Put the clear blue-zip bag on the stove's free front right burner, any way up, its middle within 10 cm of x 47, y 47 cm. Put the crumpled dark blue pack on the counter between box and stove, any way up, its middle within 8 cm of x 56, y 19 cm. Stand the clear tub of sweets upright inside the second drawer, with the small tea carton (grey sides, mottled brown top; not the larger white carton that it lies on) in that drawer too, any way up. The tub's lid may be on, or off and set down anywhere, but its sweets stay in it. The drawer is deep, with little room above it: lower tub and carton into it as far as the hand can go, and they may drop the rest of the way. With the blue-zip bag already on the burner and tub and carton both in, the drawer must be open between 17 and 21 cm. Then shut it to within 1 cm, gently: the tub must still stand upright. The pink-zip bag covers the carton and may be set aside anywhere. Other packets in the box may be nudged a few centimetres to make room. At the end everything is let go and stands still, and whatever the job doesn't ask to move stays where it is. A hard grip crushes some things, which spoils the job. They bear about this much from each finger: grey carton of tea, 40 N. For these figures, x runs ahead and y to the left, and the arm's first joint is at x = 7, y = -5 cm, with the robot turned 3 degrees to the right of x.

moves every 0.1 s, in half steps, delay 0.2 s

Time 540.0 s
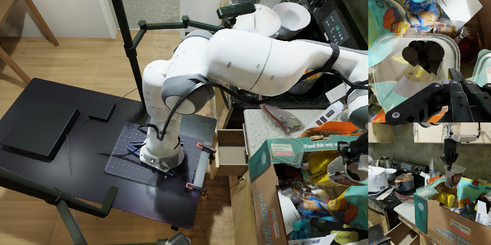C561 R626659304507600497405507531002e507596339

R484514505
R486510502
R487506501
R490502500
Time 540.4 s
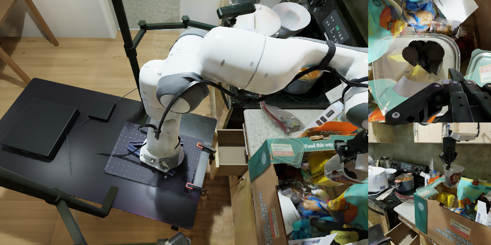C561 R624659304506600498405506530002e505596339

R492500501
R497498500
hold
R504500498
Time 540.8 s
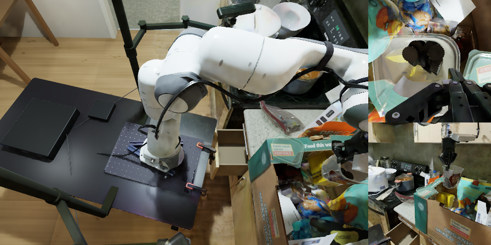C561 R622659304505600499405506530002e504595339

R504502498
R504502498
R504502498
hold
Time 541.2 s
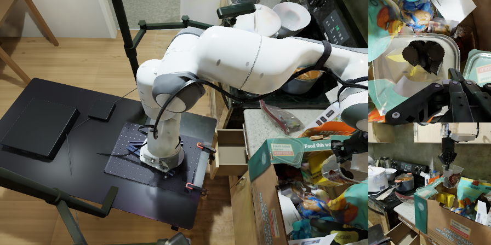C561 R622659305507600498405507530002e502595339

hold
R474490508502498501499
R448482517500496503499
R421474527500494503499
R422474525500494503499
R410472528499492504499
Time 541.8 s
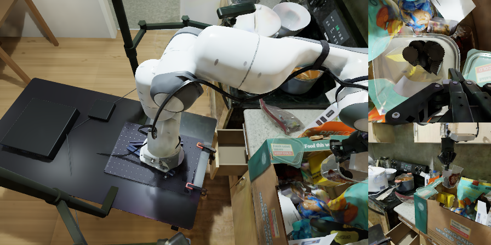C561 R620659305507600499405507529002e500595340

R402474530498490506499
R392474533497488508499
R408480527497490508499
R409480533497490508499
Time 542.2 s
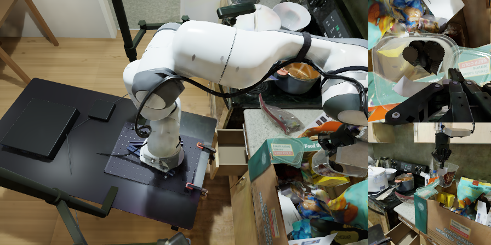C561 R610654309508600500404507527002e490593341

R408480537497490508499
R402480542497490508499
R418484534497492508499
R419486543495492506499
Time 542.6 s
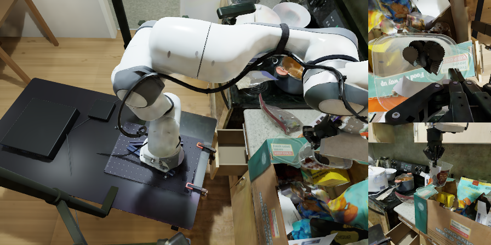C561 R599651314506600500403506523002e479593342

R421492551495492506499
R417494563492492507499
R432496552492494507499
R435498559491496506499
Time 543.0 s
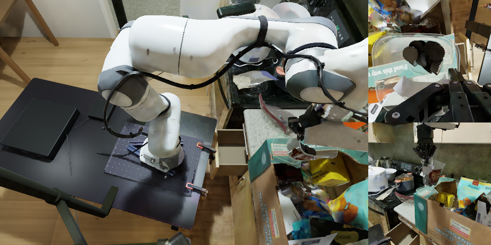C561 R590649321505600501402505518002e470594344

R438502564491498506499
R436506574491498506499
R446504560492500507499
R445504562492500507499
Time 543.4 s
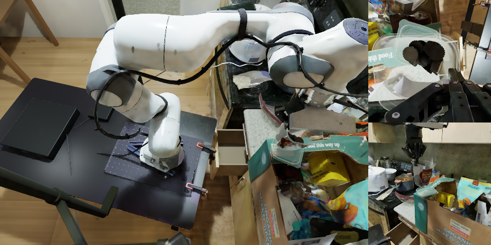C561 R582650331504600499401504513002e462596345

R443502565494500505499
R440504575494500505499
R448502564494502505499
R447502570494500505499
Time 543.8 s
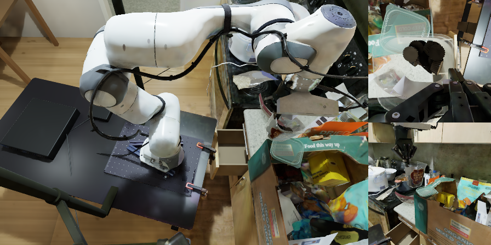C561 R576651340503600496401504510002e456598346

R446504574496500505499
R441504584496500505499
R449504567498502506499
R449508567495502506499
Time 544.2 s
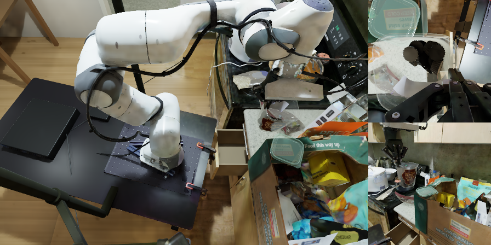C561 R571652351503600493400504508002e451600346

R448516568495500506499
R446522577495500506499
R452518562495500506499
R458536551494502505499
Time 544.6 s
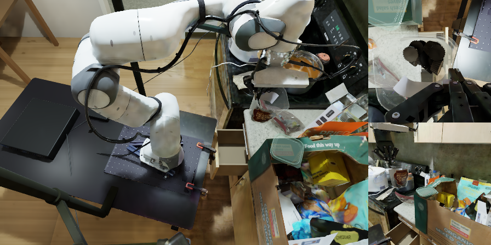C561 R566653360503600492400503505002e447602346

R464552543495502504499
R468572544495504504499
R477560535
R487566525496504499499
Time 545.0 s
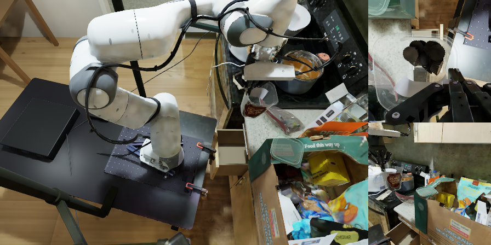C561 R560660369501599489400501503002e444603346

R493572517496504499499
R497584515494504498499
R496570512
R496574512
